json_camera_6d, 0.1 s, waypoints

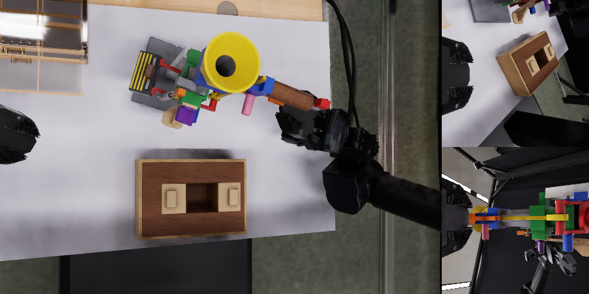R 108 -67 674, -66 -26 -70, -26 96 -11, 0. L -293 -6 614, 43 33 84, -50 86 -9, 0. Camera 876, 30 -4 -95
{"right": {"position": [0.108, -0.067, 0.674], "rotation": [-0.700, -0.112, 0.706, -0.262, 0.959, -0.107], "gripper": 0.000}, "left": {"position": [-0.293, -0.006, 0.614], "rotation": [0.753, 0.384, -0.534, -0.501, 0.861, -0.087], "gripper": 0.000}}

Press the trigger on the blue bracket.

{"right": {"position": [0.101, -0.069, 0.667], "rotation": [-0.694, -0.123, 0.710, -0.268, 0.959, -0.096], "gripper": 0.000}, "left": {"position": [-0.293, -0.007, 0.614], "rotation": [0.757, 0.387, -0.527, -0.497, 0.864, -0.079], "gripper": 0.000}}
